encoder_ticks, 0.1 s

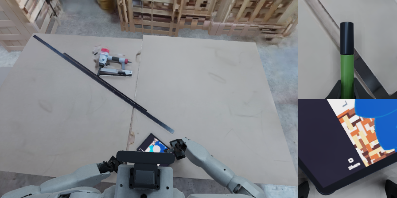R joints -8 -54 47 116 36 -24 75, 337 -205 13, -5 10 -99, 93 37 -1, 89. L joints -16 68 -44 -135 57 39 -30, 241 180 53, 35 -27 -90, -62 -79 0, 14. Camera 52 -16 1310, 49 2 -87, 4 -100 0
1956,1428,2582,3363,2461,1773,2897,89,1865,2826,1551,517,2696,2488,1704,14

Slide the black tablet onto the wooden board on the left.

1960,1430,2581,3358,2456,1778,2891,89,1860,2850,1568,481,2734,2506,1685,0
